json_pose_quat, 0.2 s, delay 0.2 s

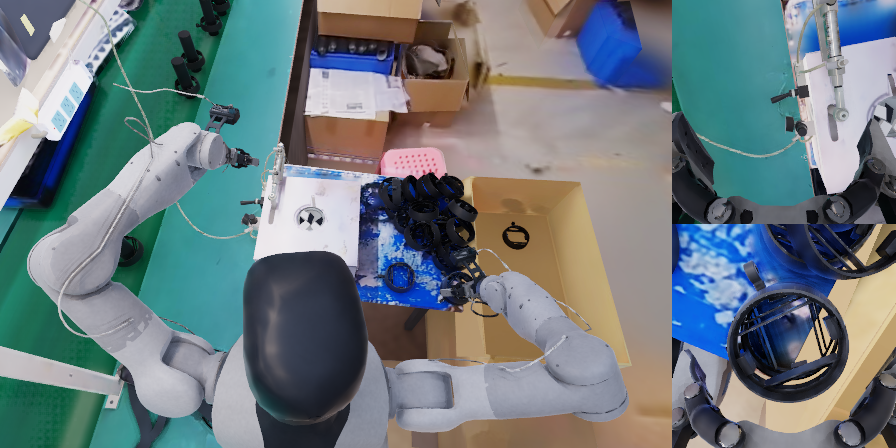R 351 -433 48, 40 20 -89, 38 -92 -3, 126. L 559 249 339, 56 -8 -82, -15 -99 -1, 126. Camera -83 -49 1163, 49 1 -87, 7 -100 3
{"right": {"position": [0.351, -0.433, 0.048], "rotation": [0.062, -0.955, -0.186, -0.223], "gripper": 0.126}, "left": {"position": [0.559, 0.249, 0.339], "rotation": [0.018, 0.952, -0.071, 0.298], "gripper": 0.126}}

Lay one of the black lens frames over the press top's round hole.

{"right": {"position": [0.352, -0.435, 0.047], "rotation": [0.059, -0.955, -0.185, -0.225], "gripper": 0.074}}
